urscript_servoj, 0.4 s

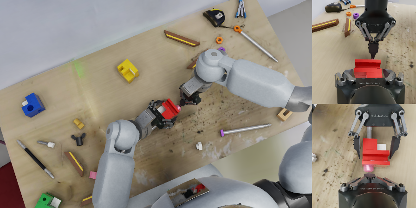R joints -42 45 -24 93 -19 -15 -70, 345 -158 29, -9 33 -94, 96 27 0, 0. L joints 69 -78 1 -93 23 30 49, 348 -111 38, 19 -68 -71, -96 -27 0, 79. Camera 145 41 1239, 20 -9 -98, -42 -91 0
servoj([-0.7363, 0.7937, -0.4107, 1.6260, -0.3276, -0.2589, -1.2174]) # right
rq_move(255) # right
servoj([1.2051, -1.3632, 0.0131, -1.6310, 0.4060, 0.5297, 0.8598]) # left
rq_move(58) # left

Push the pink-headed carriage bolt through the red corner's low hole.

servoj([-0.7074, 0.7774, -0.4520, 1.6240, -0.3011, -0.2661, -1.1938]) # right
servoj([1.2144, -1.2708, -0.0300, -1.7696, 0.3891, 0.6086, 0.9444]) # left
rq_move(25) # left
